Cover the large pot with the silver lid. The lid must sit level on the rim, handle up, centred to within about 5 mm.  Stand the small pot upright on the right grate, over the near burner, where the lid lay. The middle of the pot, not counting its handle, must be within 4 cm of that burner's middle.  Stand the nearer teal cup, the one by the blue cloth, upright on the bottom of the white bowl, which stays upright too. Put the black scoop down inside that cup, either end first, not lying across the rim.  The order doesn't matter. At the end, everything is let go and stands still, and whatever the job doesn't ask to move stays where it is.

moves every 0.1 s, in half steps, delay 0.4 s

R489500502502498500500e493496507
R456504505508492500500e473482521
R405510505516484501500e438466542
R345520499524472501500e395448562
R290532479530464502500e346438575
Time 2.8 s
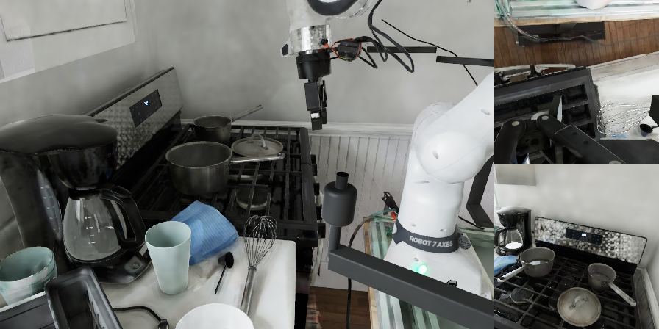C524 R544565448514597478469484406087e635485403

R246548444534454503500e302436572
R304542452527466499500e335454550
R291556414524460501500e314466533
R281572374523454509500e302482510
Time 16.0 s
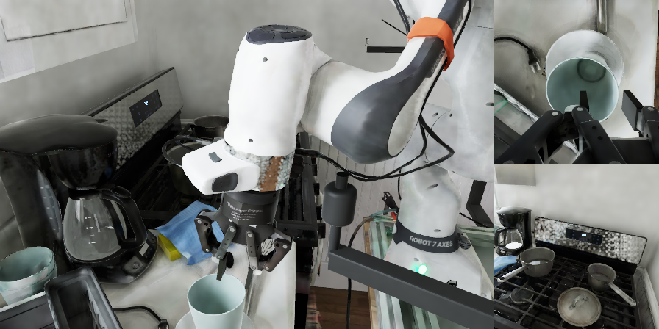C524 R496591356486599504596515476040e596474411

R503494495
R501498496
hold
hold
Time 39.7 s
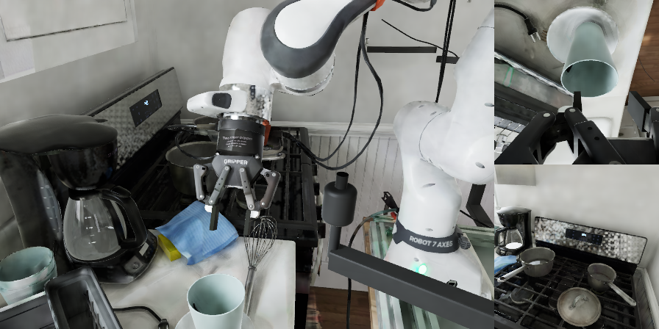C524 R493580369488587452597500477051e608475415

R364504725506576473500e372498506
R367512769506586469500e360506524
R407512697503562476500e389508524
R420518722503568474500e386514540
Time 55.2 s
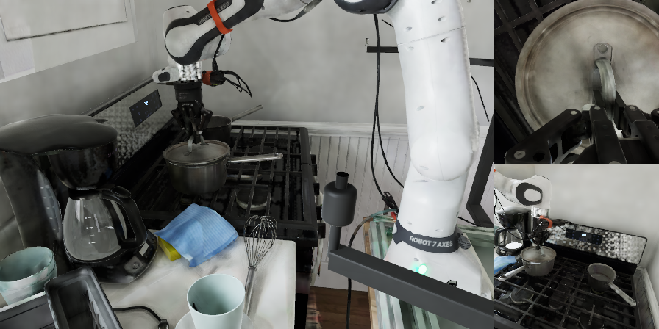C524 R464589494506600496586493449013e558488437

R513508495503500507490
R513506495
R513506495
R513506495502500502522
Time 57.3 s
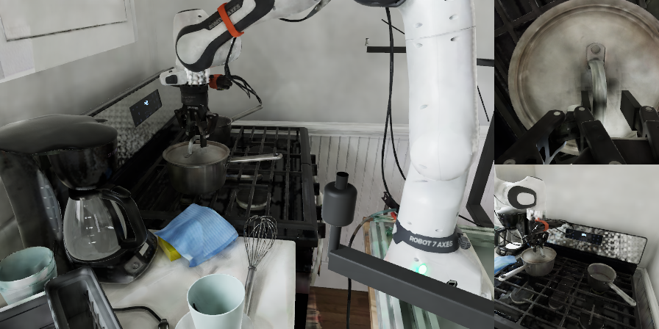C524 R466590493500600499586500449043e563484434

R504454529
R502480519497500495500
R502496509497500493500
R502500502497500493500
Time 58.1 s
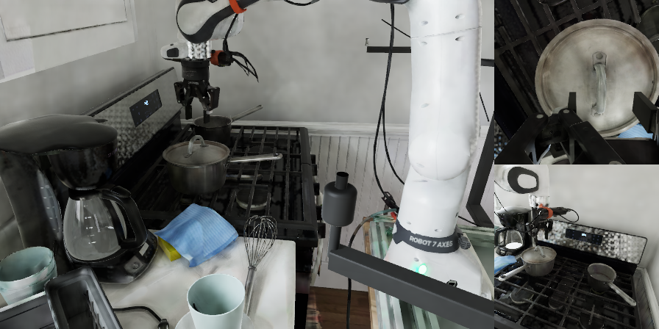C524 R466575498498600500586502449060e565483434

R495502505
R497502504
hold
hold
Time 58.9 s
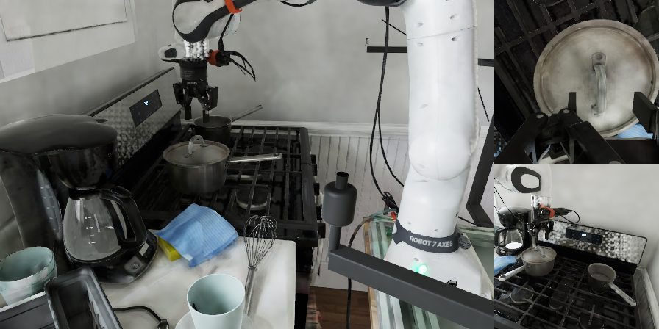C524 R466575499501600499586499449060e564484435

R500506529502506502500e496506511
R498528610505518507500e476528546
R506560718510534512500e454562595
R502560700508532512500e457560589
R521590766511542515500e452592625
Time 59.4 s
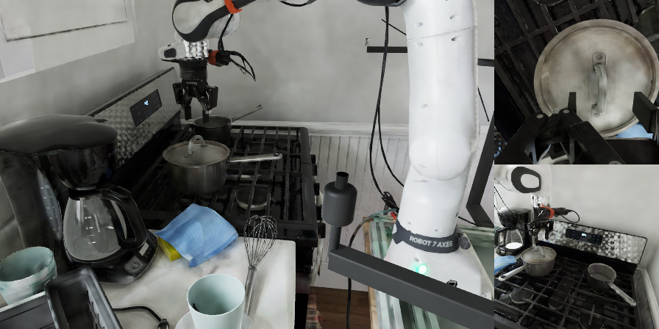C524 R466575499501600499586499449060e563485437

R542610794513546515500e458616645
R526586730511536515500e470596616
R546590726511538515500e483604615
R532570672510530512500e492586590
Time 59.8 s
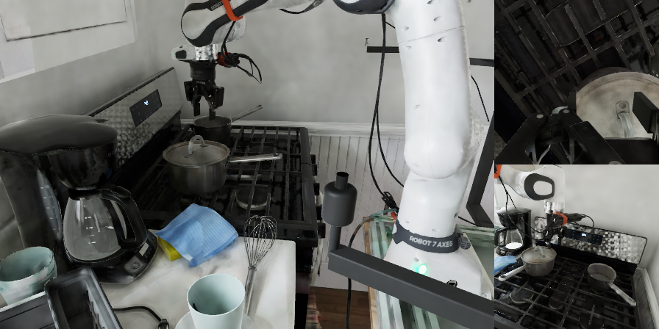C524 R471582526498600503578504437060e560491446

R510542612508520512500e494560560
R491520562506514509500
R476504526504508509500
R473496511502506509500
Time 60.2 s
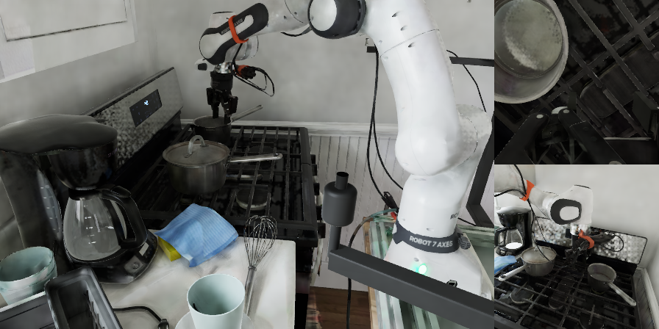C524 R480594557495600508566510426060e557501460

R478496508503506507500
R482502507501506506500
R489506506501506504500
R493508507
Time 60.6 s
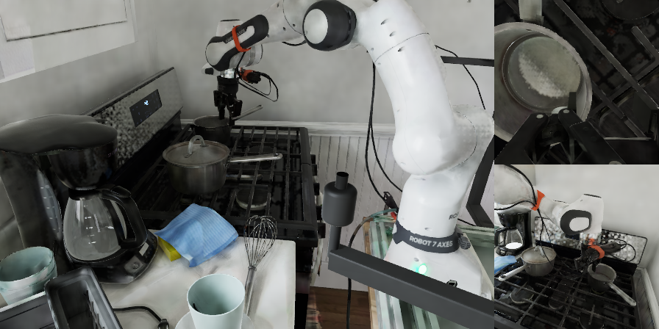C524 R482598567494599511563512423060e556508466

R497506505
hold
hold
R502496500
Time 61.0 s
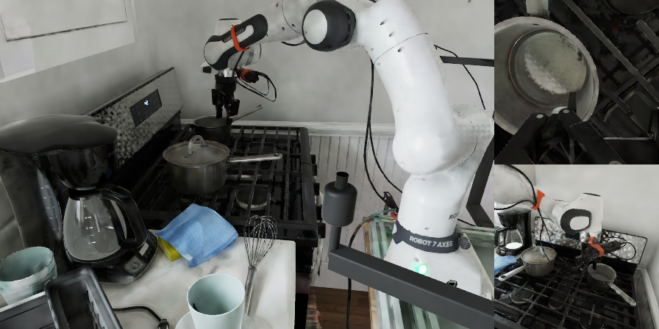C524 R480598568492599512560514422060e556508466

hold
hold
R501498496
R501500496
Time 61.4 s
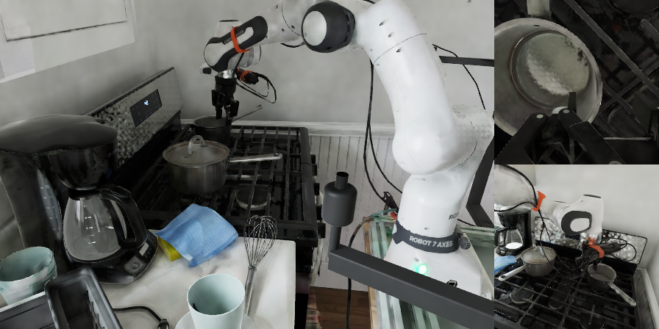C524 R480598568491599512560515421060e556509466

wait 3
R502518500
R501536504
R498554510
R497566514
R497560516
R495548513
R495530513
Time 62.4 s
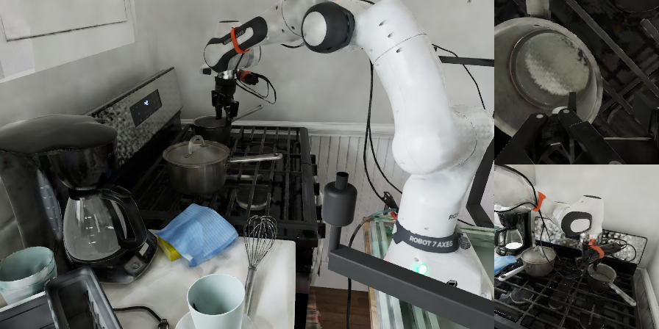C524 R480601568492599511560514421060e556510467

R494518511
R494508511
R494506511
R496504509
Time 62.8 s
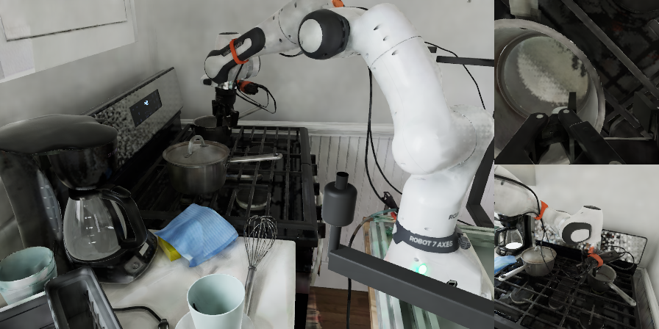C524 R480609569492599511560513421060e554513469

R496504509
R496504509502498502460
R496504509502498502460
R496504507502498502460
R497504504500498500460
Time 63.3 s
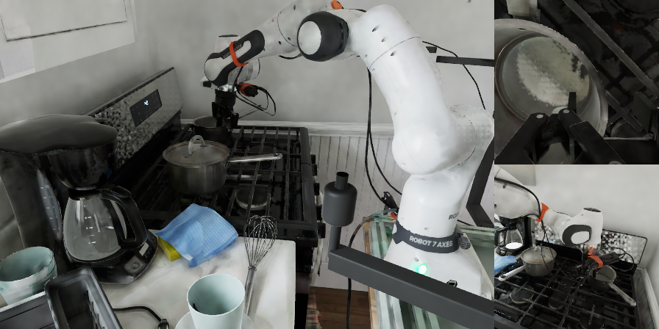C524 R480610569492599511560514421060e554514469

R498502502500498500461
R498500500500498500470
R498498500500498500479
R500498498500498500488
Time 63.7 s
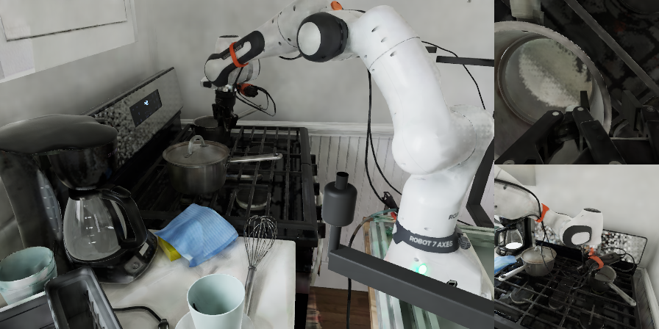C524 R480610570491599512559515421029e554514469

R503500496498500500491
R503500496498500500491
R503500496498500500491
R503500496
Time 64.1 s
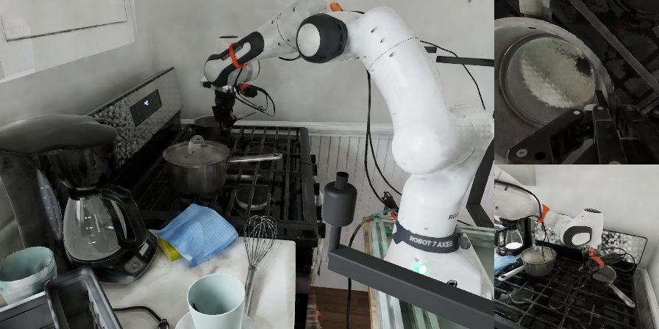C524 R479611571491599512560515422009e554515470

R503500496
R503500496
R503500496
R503486496502500502491
R503474496505500505491
R507458495513500509491
R513440497518500512491
R522432494520500514491
R529430490518500512491
R527442487513500509491
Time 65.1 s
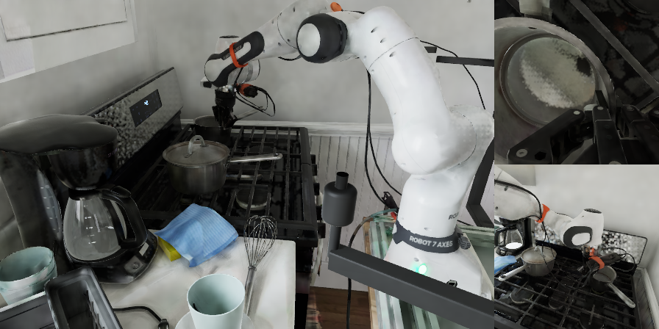C524 R479610571490599512560516422009e555514469

R519456486509500506491
R511466488507500506491
R504472491507500506491
R501474494507500506491
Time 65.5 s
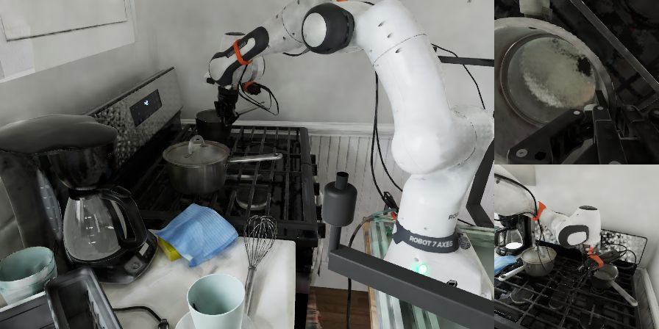C524 R481605572486597519559524423009e557509467

R501472496507500506491
R501474494505500503491
R503480495
R503490495
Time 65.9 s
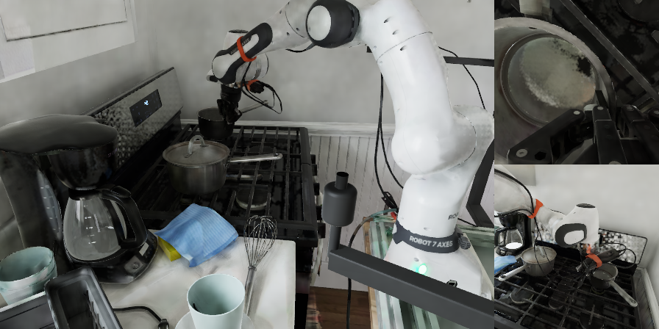C524 R483604571485597519559524423009e558506465

hold
R500506502
R497506504
R497504505
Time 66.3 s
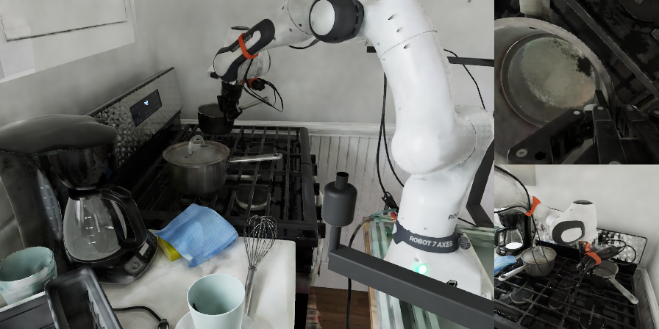C524 R483600570483596522558527423009e560503464

R496502507
R496502507
R496502507
R496502507
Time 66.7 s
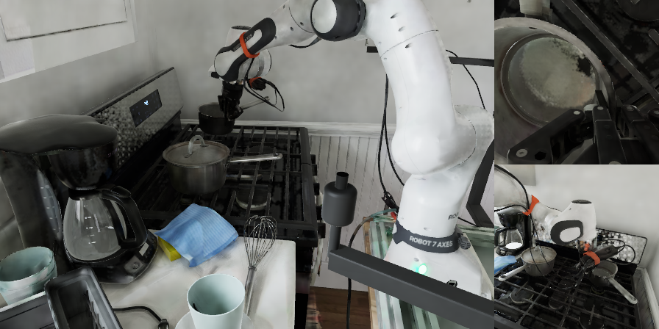C524 R483601569483596521558527423009e560502463

R496502507
R496502507
R518502504
R539502500498504498491
R567502493496508497491
R591502486495510497491
R607498475493510496491
R613492468491510496491
R614486460491510496491
R611486455490510498491
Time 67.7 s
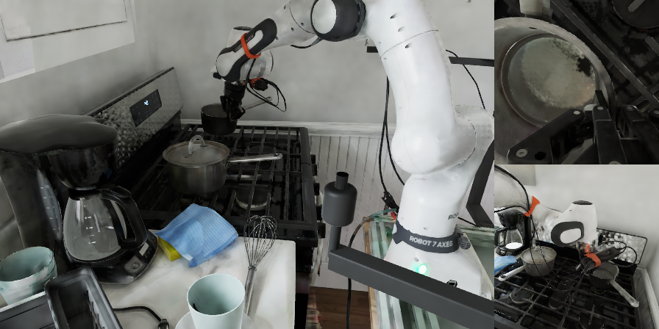C524 R488602571485597521557526422009e561502463

R610486453490510498491
R610488451490510498491
R608496451490510498491
R604506452490510498491
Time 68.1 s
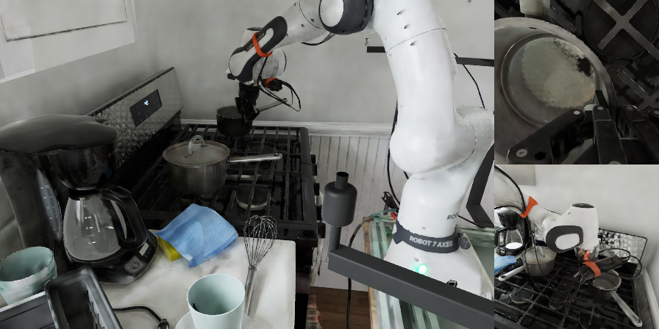C524 R501603571489597520553523419009e565498462

R587520454492506498491
R572532458494504501491
R546532465
R527528469
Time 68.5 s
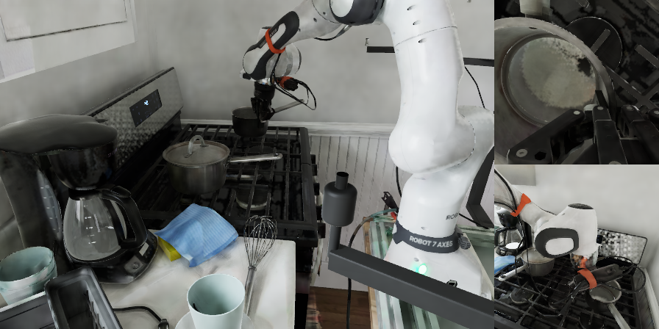C524 R517603568492598517549518415009e571494459

R515516475
R508510479
R506506483
R505506485
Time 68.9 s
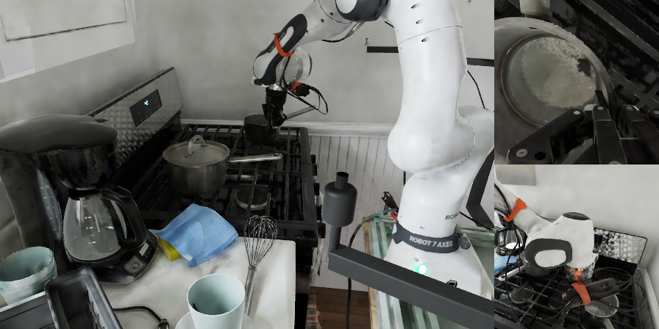C524 R525609566493599515547516413009e573492459

R505504487
R505504487
R505504485498500502528
R505504485498500502528
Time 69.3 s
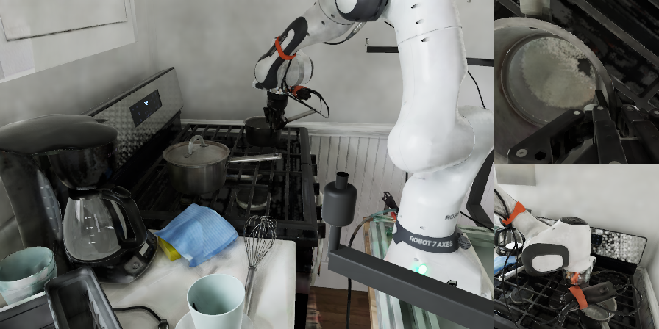C524 R526610565493599515547516414009e573492459

R505504485498500502527
R508506481498500502519
R508506481498500502510
R507504485
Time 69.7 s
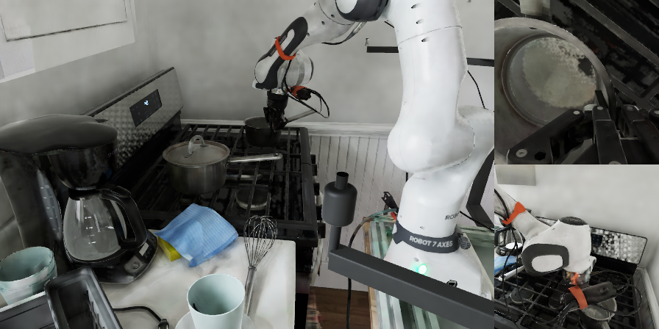C524 R525610565493598516547517414018e573492459

R506500489
R503498495
hold
hold
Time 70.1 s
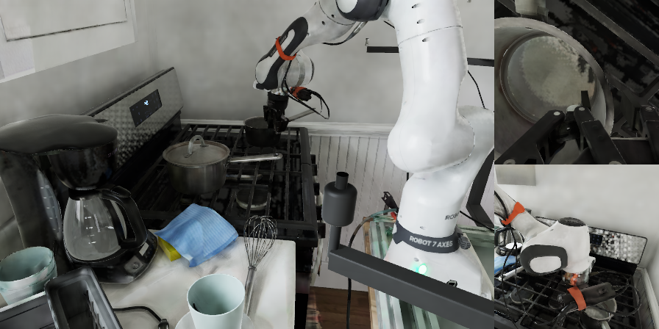C524 R526611564492599515547517414037e573492458

hold
hold
hold
R500486500
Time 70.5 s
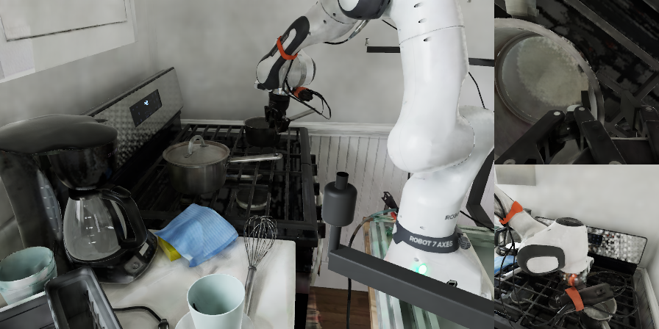C524 R527610563492599515547517413037e574491457

R502470498
R504438493
R507412487
R510396482
R513388478495500497500
R512404480495500495500
R511424484495500495500
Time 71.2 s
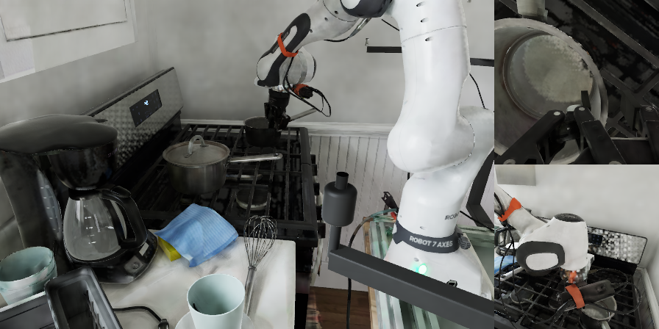C524 R526606564491598516547519414037e575490456

R510456492495500495500
R509482496495500493500
R508496500495500493500
R508502502495502493500
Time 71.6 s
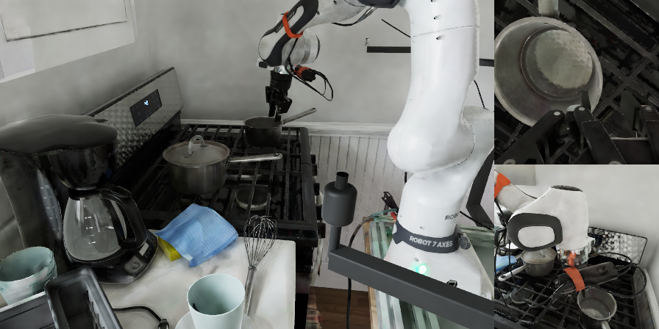C524 R526589561489598516547519414037e578485449

R508502502495502493500
R507502504497502493500
R505500505497502493500
R504500509
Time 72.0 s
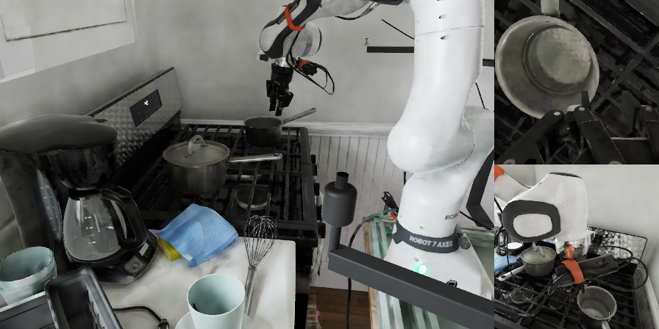C524 R527587560489598516547519414037e580483447

R500502508
R498504508
R497504505
R496504501
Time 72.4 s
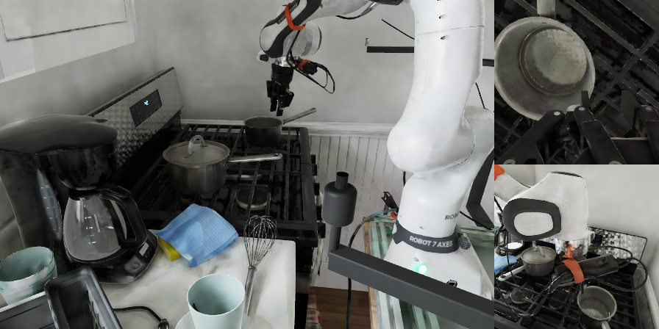C524 R528587560492599514548517414037e579484447

hold
hold
hold
hold
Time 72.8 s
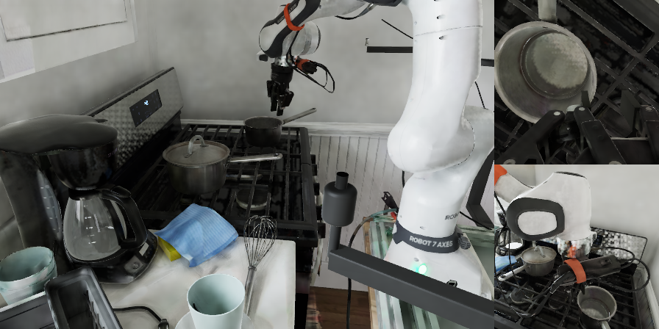C524 R528587561493599514547516413037e579484448

hold
hold
hold
hold
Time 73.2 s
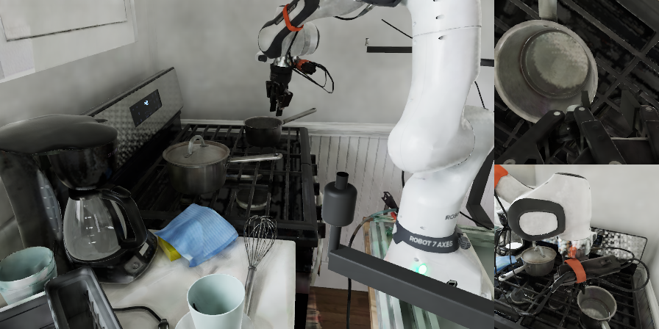C524 R527587561493599514547516413037e579484448

hold
hold
hold
hold
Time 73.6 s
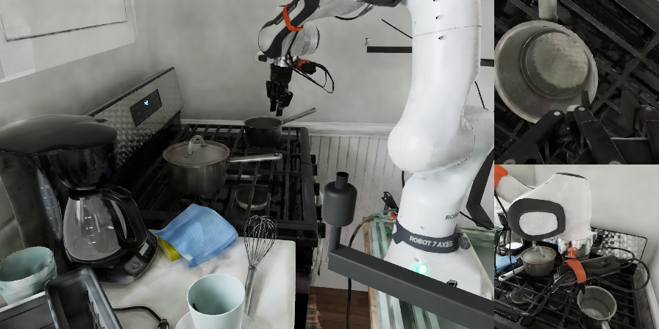C524 R527587561493599514547516413037e579484448

hold
hold
hold
hold
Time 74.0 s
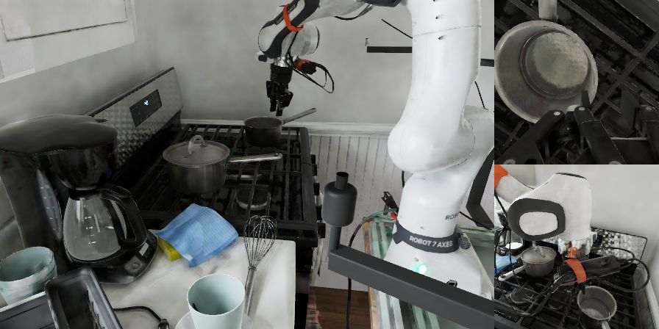C524 R527587561493599514547516413037e579484448

hold
hold
hold
hold
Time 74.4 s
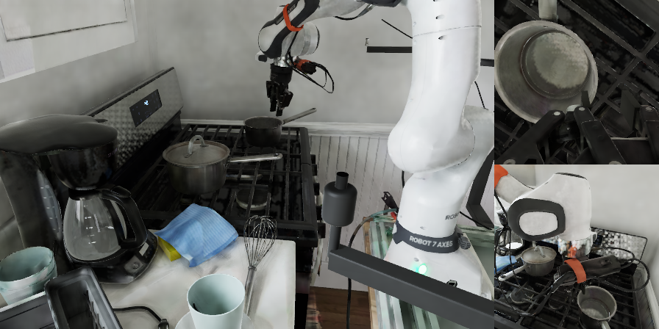C524 R527587561493599514547516413037e579484448

done
